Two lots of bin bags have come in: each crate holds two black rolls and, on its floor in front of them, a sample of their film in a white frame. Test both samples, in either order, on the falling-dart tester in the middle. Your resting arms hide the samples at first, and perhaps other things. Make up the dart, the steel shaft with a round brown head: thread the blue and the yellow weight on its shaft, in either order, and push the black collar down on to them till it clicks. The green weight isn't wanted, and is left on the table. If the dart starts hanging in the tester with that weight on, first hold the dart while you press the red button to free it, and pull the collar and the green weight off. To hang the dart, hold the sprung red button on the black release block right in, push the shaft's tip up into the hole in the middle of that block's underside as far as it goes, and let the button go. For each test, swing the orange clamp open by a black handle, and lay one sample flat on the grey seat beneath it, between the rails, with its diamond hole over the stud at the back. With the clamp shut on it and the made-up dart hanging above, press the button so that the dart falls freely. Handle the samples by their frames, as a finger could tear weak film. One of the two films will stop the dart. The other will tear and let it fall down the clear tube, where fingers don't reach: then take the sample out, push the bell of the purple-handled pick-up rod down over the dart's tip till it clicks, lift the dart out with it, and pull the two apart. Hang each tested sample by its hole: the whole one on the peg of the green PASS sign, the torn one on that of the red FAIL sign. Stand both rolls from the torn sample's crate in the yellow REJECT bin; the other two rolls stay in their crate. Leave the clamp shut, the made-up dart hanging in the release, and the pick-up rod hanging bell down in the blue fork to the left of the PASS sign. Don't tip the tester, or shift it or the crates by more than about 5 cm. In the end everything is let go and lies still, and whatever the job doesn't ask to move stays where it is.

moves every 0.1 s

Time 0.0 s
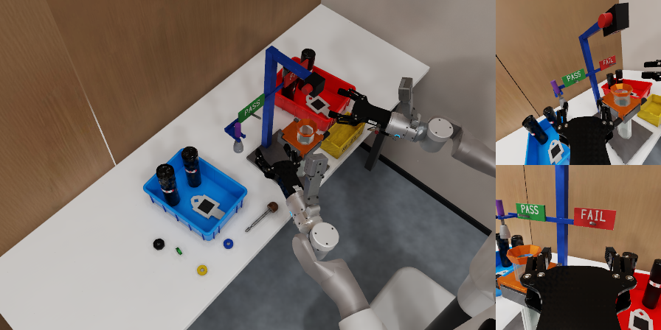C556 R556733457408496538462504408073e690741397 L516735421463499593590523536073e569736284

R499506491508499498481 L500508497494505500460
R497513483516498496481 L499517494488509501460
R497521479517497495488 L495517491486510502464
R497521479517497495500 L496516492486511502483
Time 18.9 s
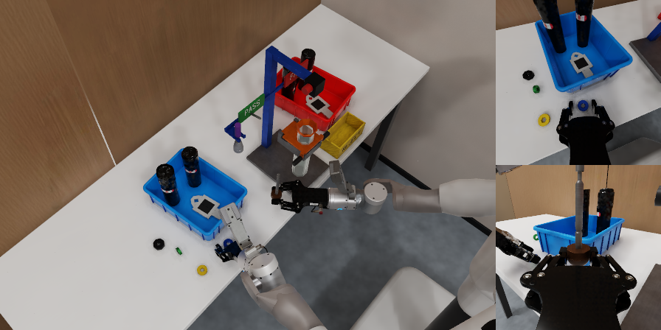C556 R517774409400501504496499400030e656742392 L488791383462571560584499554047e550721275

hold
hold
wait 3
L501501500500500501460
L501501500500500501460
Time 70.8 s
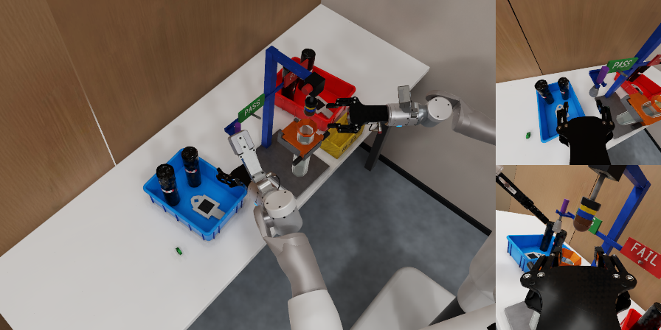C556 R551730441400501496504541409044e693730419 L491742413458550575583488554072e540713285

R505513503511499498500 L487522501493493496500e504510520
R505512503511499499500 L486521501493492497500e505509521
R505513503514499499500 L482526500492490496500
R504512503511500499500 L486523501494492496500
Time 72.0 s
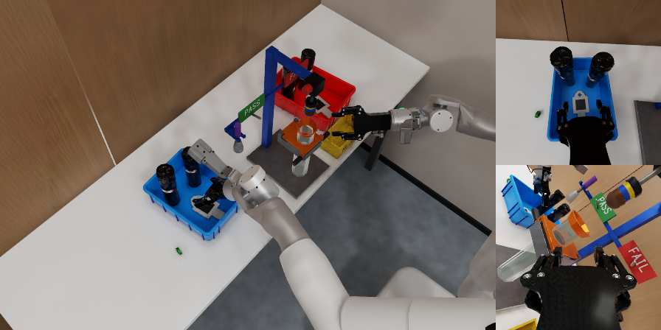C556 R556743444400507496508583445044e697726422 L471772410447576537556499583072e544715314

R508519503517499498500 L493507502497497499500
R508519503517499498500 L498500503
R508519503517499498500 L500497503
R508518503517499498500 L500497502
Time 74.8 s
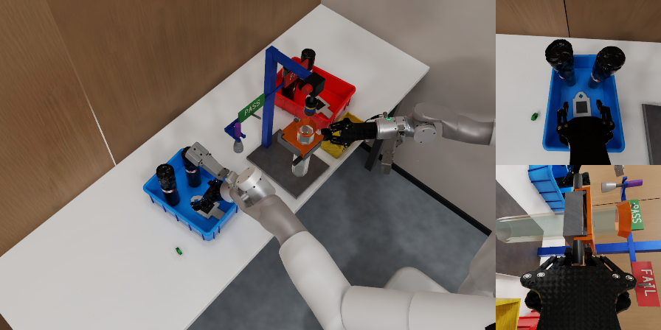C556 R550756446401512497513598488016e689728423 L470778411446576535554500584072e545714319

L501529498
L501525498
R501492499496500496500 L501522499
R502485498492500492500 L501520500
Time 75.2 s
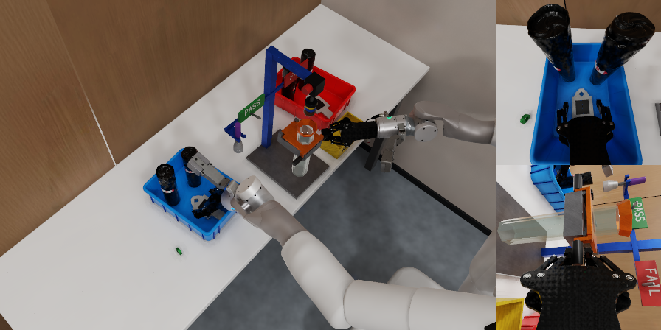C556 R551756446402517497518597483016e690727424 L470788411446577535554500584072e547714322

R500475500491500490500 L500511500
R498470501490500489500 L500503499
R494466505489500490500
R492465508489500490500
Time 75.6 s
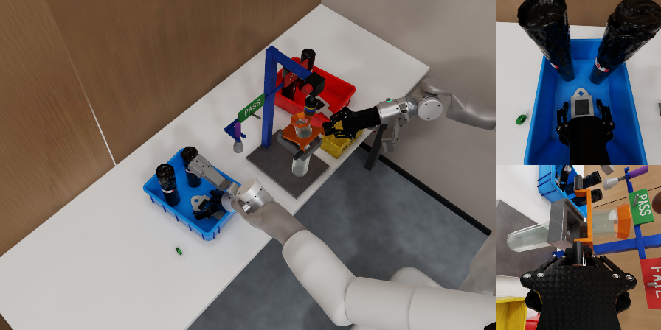C556 R551749446406533493534589468016e690724427 L470790411446577535554500584072e547714323

R489466511489500489500
R487467514489500489500
R485472516490501491500
R486478515492501492500
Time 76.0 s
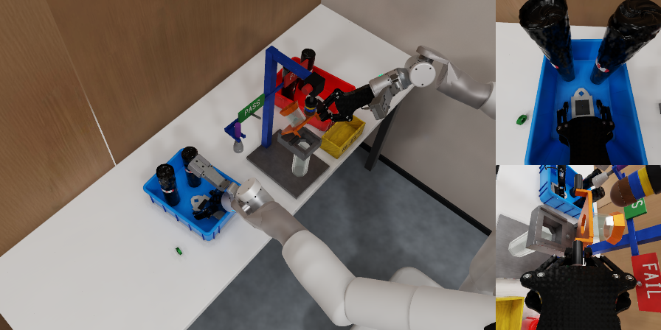C556 R546739450414549484550573453016e678719434 L470790411446577535554500584072e547714323

R488484512493500493500
R493489508496500497500
R494492507497501498500
R494495506496501496500
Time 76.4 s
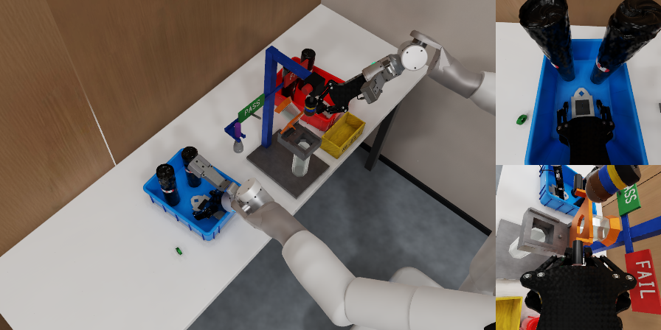C556 R543736453418554481555565448016e671716437 L470790411446577535554500584072e547714323

R493495507496500496500
R494495506497500497500
R494495506497500497500
R494495506497500497500
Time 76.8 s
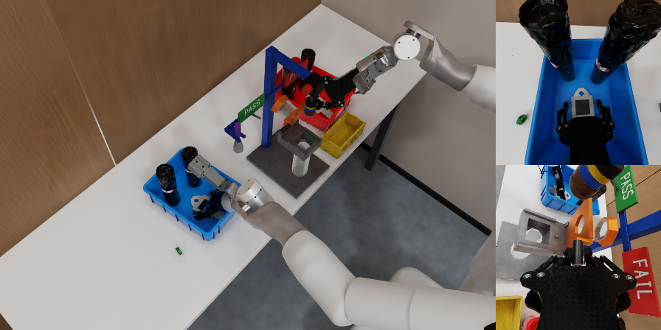C556 R542735454420557478558560445016e666714438 L470790411446577535554500584072e547714323

R494495506497501497500
R497497503
R499498502e500495503
Re502496503
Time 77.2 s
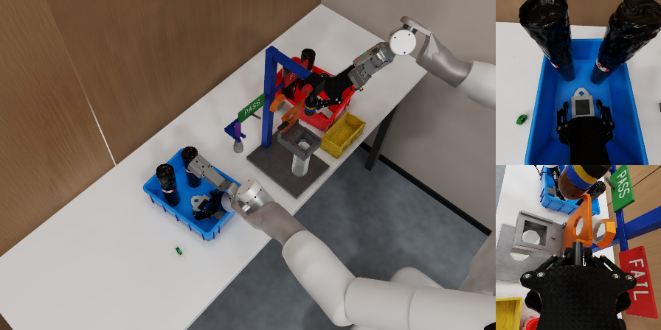C556 R540734455422558477559557443016e663712439 L470790411446577535554500584072e547714323

R500499502
hold
hold
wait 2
R500499501500500500532 L500500500500500500460
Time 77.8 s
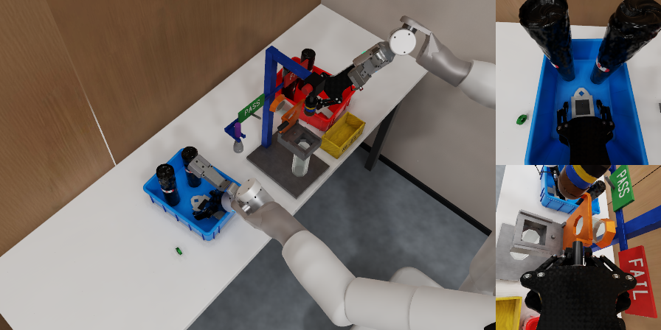C556 R540734456422558477559557443021e663711439 L470790411446577535554500584066e547714323

R500499501500500500532 L500500500500500500460
R501501499500500500520 L500500500500500500460
L500501500500500500460
R500501498 L500501500500500500460
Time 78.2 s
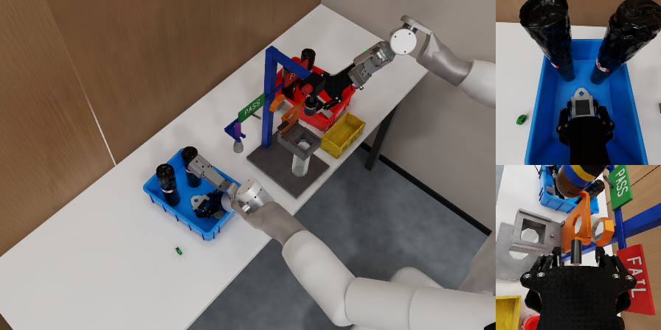C556 R540733456422558478559557443047e664711439 L470790411446577535554500584055e547714323

L500500500500500500460
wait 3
R509494502 L500492500
R518487505 L500483500
R520487504499502502500 L499471501
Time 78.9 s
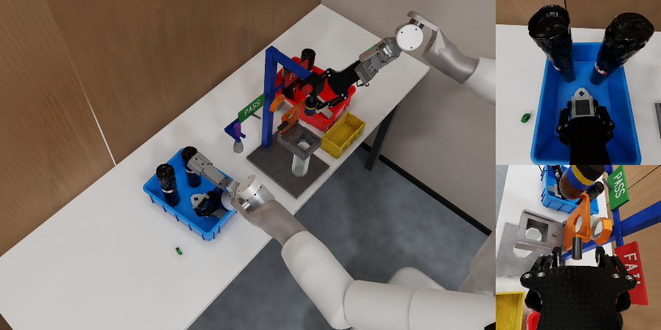C556 R544730457421557477558557442047e667711440 L470786410446577534554500584055e546714321

R518489498497504504500 L499465501
R514495496497504504500e525501500 L499471502
R506502489496506506500e524508494 L500471502
R501509482494509508500 L501466501
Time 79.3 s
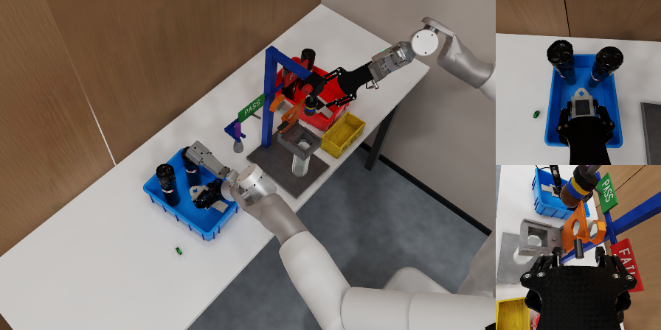C556 R548727455416550481550559436047e676713439 L471776410447577534554500584055e544714318

R501510481494506506500 L499471502
R501510483495506505500 L510476505
R499506483494509508500 L522477506
R500508480494507507500 L526480508
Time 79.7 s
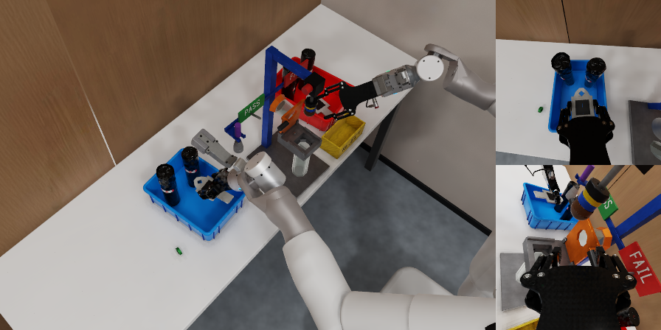C556 R547730447408538488534557425047e683721432 L476764411446577534554501584055e544715316

R500509481494506506500 L529484508
R499507483494507507500 L532485509
R499508481494507508500 L535485511
R500506487496505505500 L523490508
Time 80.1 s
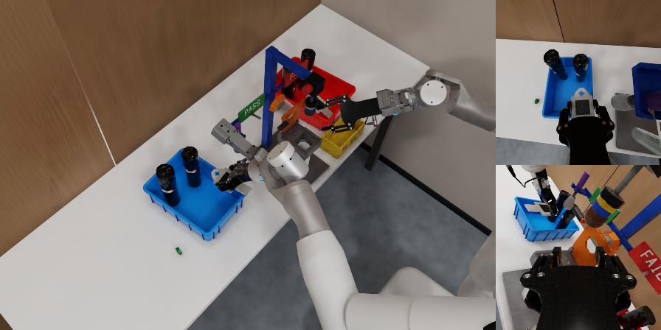C556 R546732440404528494520554418047e687728424 L487758414446577534554500584055e548719316

R500506486496504504500 L523489508e513510506
R499504486495507506500 L528486506e516512508
R499507481494507507500 L536484511
R500506487496504505500 L523490508
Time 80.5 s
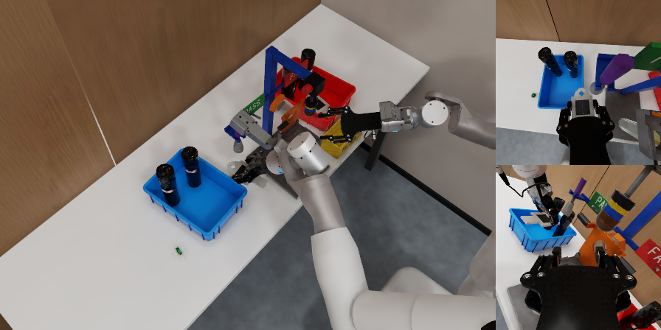C556 R546734435402519501509550414047e689733417 L498753417446577534554500584055e554722319

R499506487496504505500 L523490507
R498505486495507507500 L528487506
R497508480493507507500 L535484511
R499506486495504504500 L523489508
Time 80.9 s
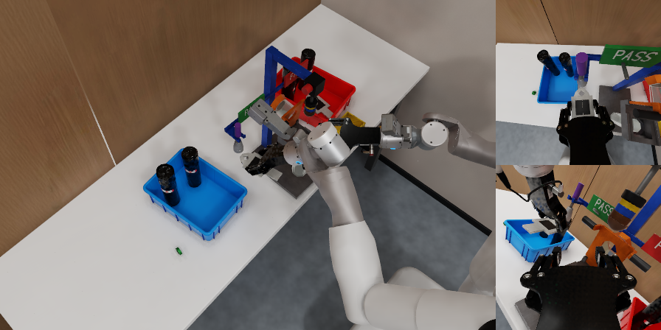C556 R545736430401511509497543410047e689737408 L507747419445576534554502584055e563726325

R497507484495506507500 L527497507502499496490e551513524
R495508480493510511500 L523491504
R493517472490510511500 L522495507502500497490
R493517474490511511500 L508499503
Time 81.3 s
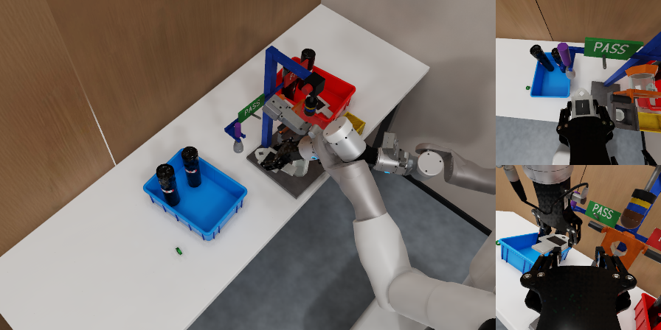C556 R543738422403497523477533408047e687742395 L515746421446576535554500584055e578730332

R491518475489512511500
R490519475489511511500
R489520476490511511500
R490518479491510509500
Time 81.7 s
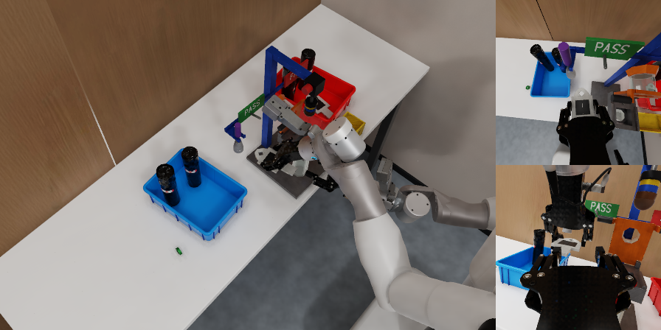C556 R539744414410485540458514411047e679745380 L515746421446576535554499584055e578730332

R492514484494506505500e484501494
R493510488496505505500e485500503
R492507490497505506500
R492507489496504505500
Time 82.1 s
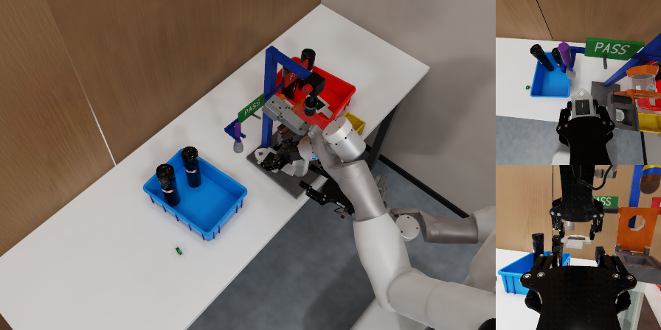C556 R536748409415481549449504414047e672745377 L515746421446576535554499584055e578730332

R494506492497504504500e484499504
R496504495498503503500e489500512
R494501498
R494499502
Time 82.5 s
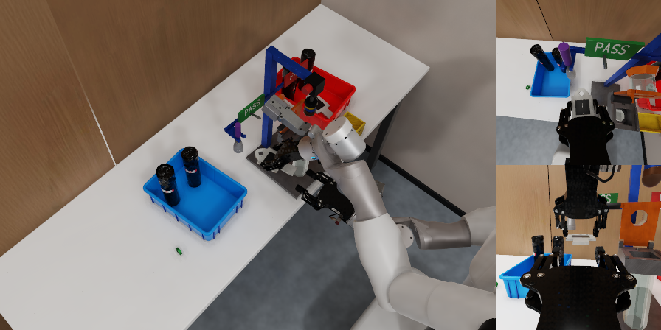C556 R535749407417480552447500415047e668745379 L515746421446576535554499584055e578730332

R494499504
R493499504e491499517
R495500503e492498520
R497498501
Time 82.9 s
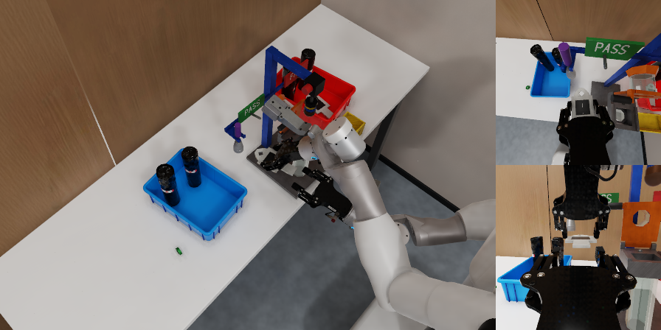C556 R532749408417480553446499416047e665745383 L515746421446576535554499584055e578730332

hold
hold
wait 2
R494499506
R489498510
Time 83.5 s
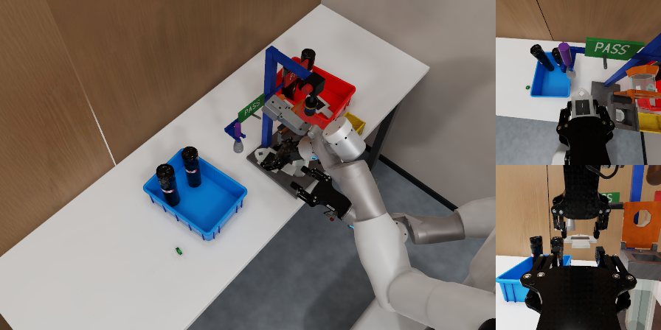C556 R531748410417480552446500416047e664744385 L515746421446576535554499584055e578730332

R488495510
R493497505e490497513
R494498504e491497515
R493497503
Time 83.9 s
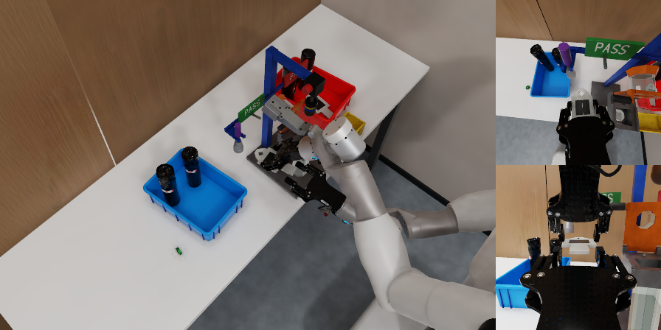C556 R528748412417480552446500416047e660743389 L515746421446576535554499584055e578730332

R493496504
R493498504
R493498504e490496511
R493498504e490495513
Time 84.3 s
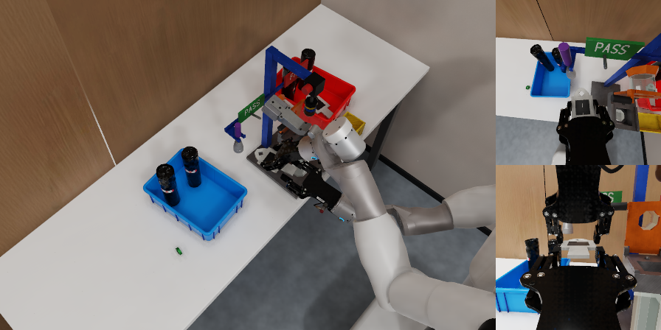C556 R526747414418480553446499416047e658742391 L515746421446576535554499584055e578730332

R495496502
R498497501
hold
hold
hold
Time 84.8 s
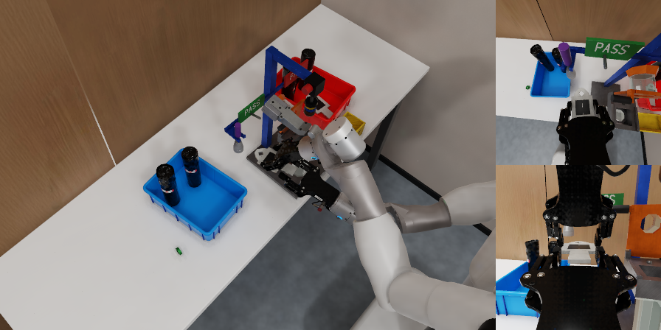C556 R524746414417480552446500416047e656742393 L515746421446576535554499584055e578730332

R500500500500501501460
R500500500500501501460
R499500499500500500466
R499499499500500500475
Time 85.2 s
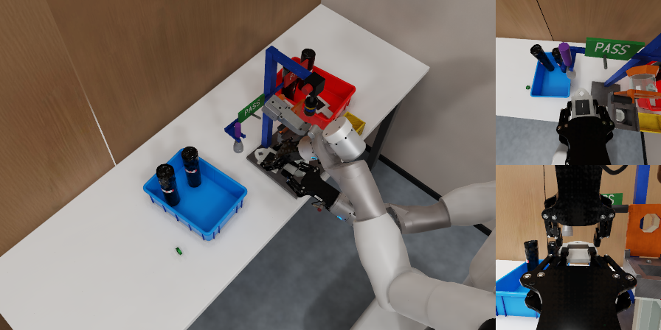C556 R524747415418479553446500416026e656742392 L515746421446576535554499584055e578730332

R500499499500500500475
R500500499500500500475
hold
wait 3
L500500500500500500518
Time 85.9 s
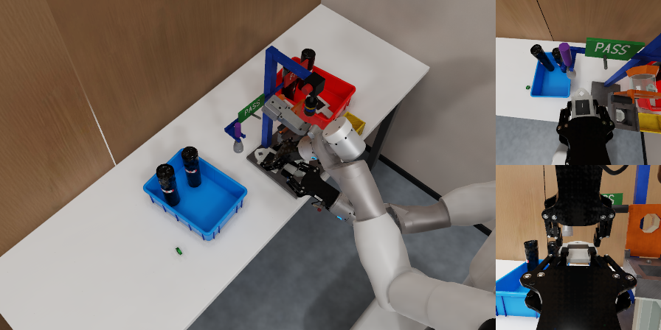C556 R524747415418479553446500416026e656742392 L515746421446576535554499584056e578730332

L500500500500500500518
L500500500500500500516
hold
hold
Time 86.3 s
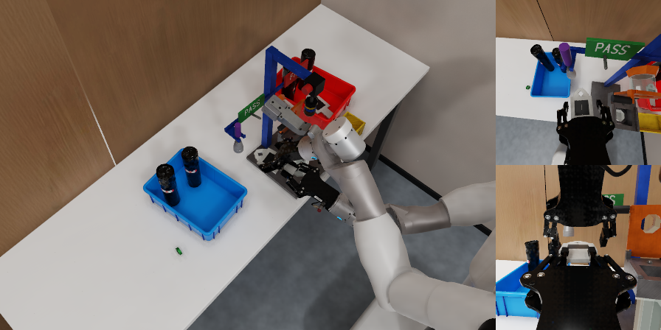C556 R524746414418479553446500416026e656742392 L515746421446576535554499584072e578730332

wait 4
L500489500502501503500
L500477500504503506500
R509500505500504500490 L500475500503508508500
R519501509500507500490e508501505 L500478500502512509500
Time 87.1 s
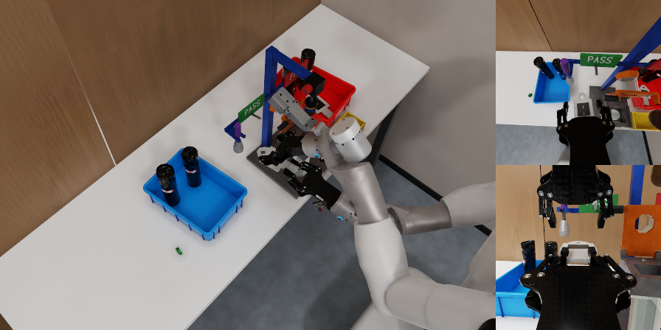C556 R527747416420479556442500418026e657742392 L515736422443570543561500580072e575730328

R527502513500509500490e512501506 L500487499501512508500e468500473
R530502514500510500490 L501496499499512506500e463497470
R528502513500509500490 L497497498498511507500
R525503518500506499490 L498496499499513507500
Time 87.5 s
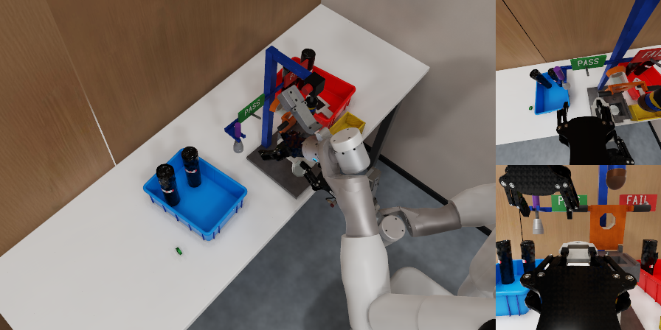C556 R538748422428479566433500426026e663743394 L516734423446565554574505567072e562729318

R524503523500504499490 L499497499499514507500
R519502520 L497497498499510506500e466484475
R514502515 L498497499499511506500e461477473
R511501513 L497495500498516509500
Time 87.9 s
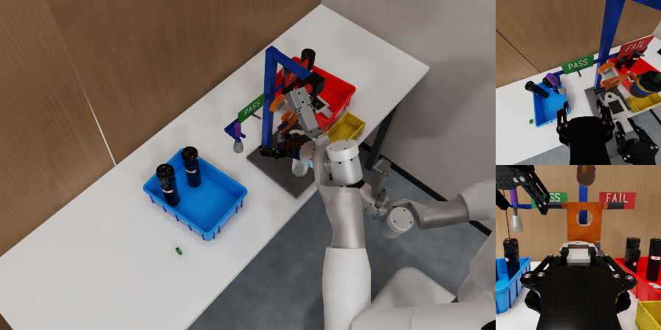C556 R546749430430480568430500428026e669743397 L517733424453561564585512551072e550723308

R507501508 L496497498498510506500
R502499502 L496497497499509506500
L502497501499515507500e471468476
L498496499498517509500e469461474
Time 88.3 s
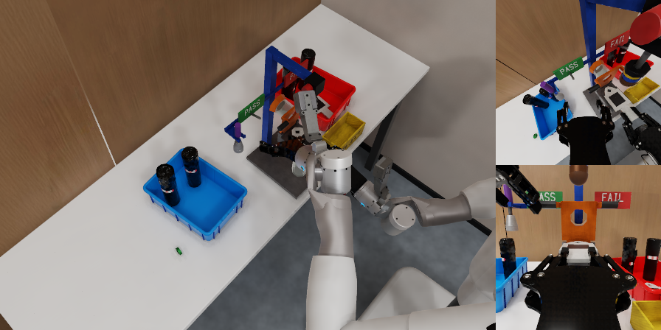C556 R547749431430480568430500428026e670743398 L518732424460559571591518536072e541715301

L495494498498517509500
L497495499499516508500
L497496499499516509500
L497497499498517509500
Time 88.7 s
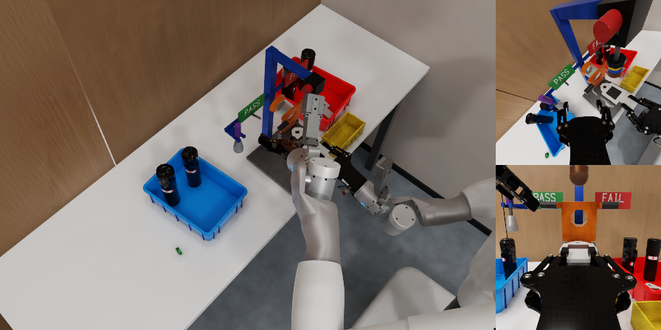C556 R547749431430480568430500428026e670743398 L519730425473555579595530511072e533702293

L496497499498516508500
L496496499499516508500
L497497499499516508500
L496497499499516508500
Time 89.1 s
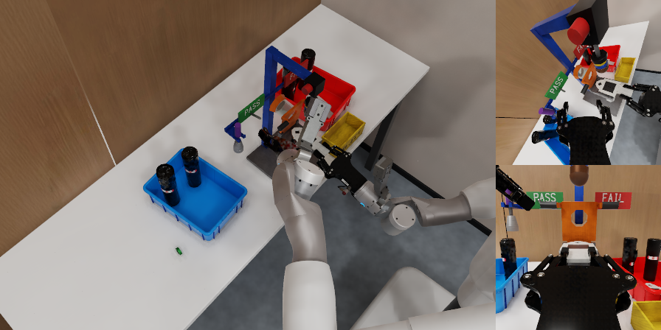C556 R547749431430480568430500428026e670743398 L521729426491554584589541483072e529693290

L497496500499517508500
L496497500498516508500
L496497501499516508500
L498496501499516508500
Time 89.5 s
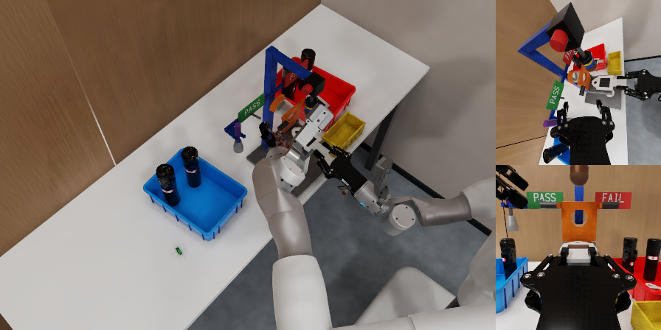C556 R547749431430480568430500428026e670743398 L521727426506555583577551461072e528688291

L499497501499516507500
L499496502499517507500
L498496502499517508500
L497497502500509505500
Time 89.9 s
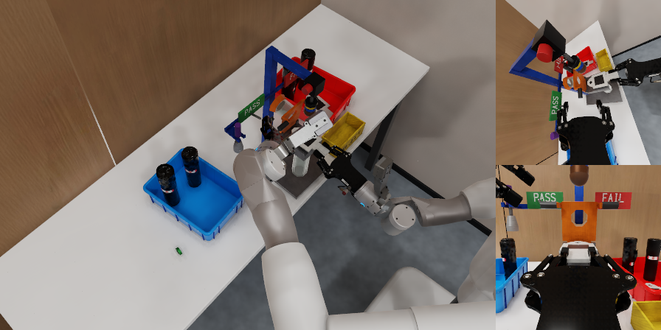C556 R547749431430480568430500428026e670743398 L522726426520558579560557444072e527684295

L497499501
hold
hold
hold
R497504504 L501506507500500500473
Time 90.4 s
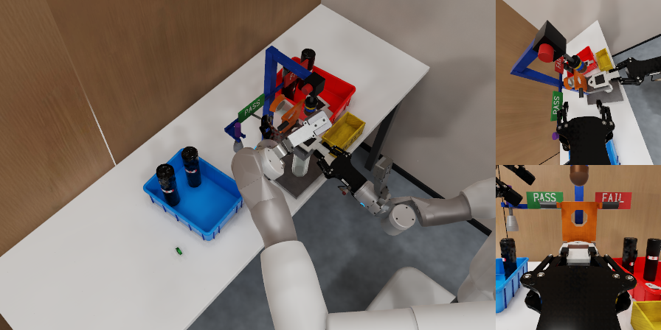C556 R547749431430480568431500428026e670743398 L521726427520557579559557443067e527684297

R495507508 L503510513500500500473
R496508506 L505512515499500499483
R499507502 L504512512
R499506500 L503510510
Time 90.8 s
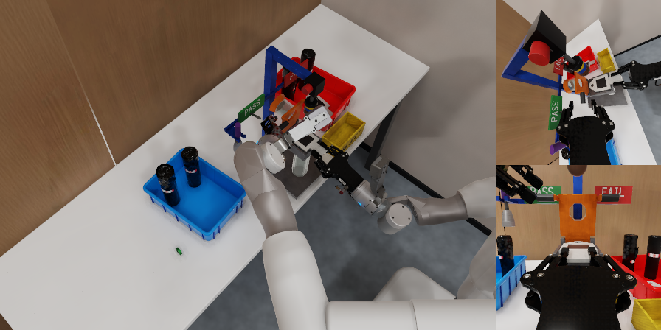C556 R546752433430480568430500428026e668743398 L522729432520558579559557443046e528686301

R499503499 L502507505
R499501499 L502506504
L501506505
L502507506
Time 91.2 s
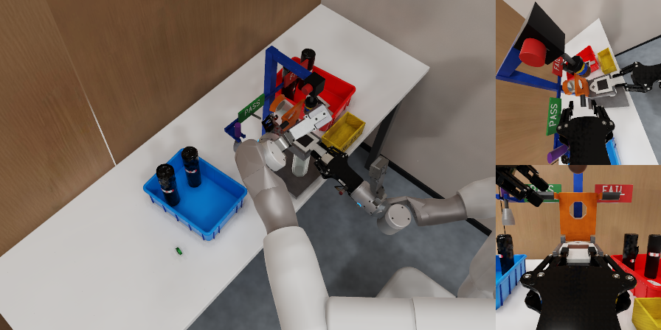C556 R546752433430480568430500428026e668743398 L523731435520558579559557443046e528686304

L502507505
L502507505
L502506504
L501504502
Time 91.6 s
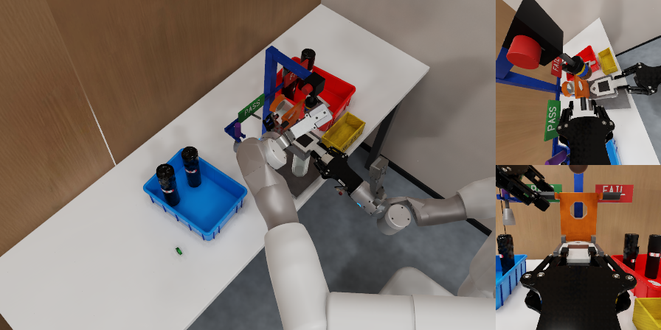C556 R545752433430480568430500428026e668743398 L524732437520558579559557443046e528687306

Re499499505 L501503500
Re499499505 L500502500
L500502500
L501502500
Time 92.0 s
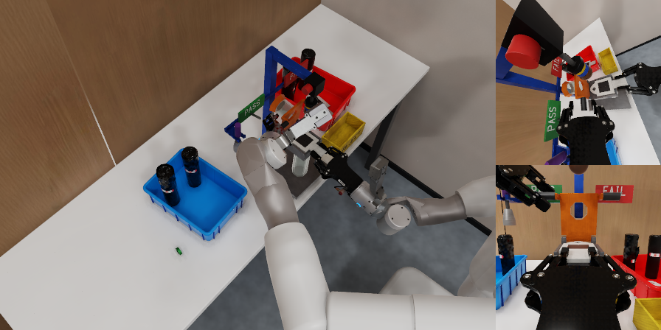C556 R545752433430479568430500428026e668742398 L524733437520558579559557443046e529687306

L501502499
L500502499
hold
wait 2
R501500500500500500523 L500501500500500500470
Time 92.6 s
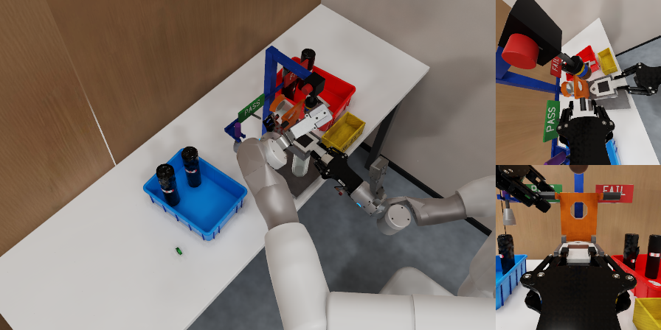C556 R545752433430480568431500428027e668742399 L524733437521558579559557443041e529687306

R501500500500500500523 L500501500500500500470
R500500500500500500519 L501501500500500500481
L501501500
R508502492
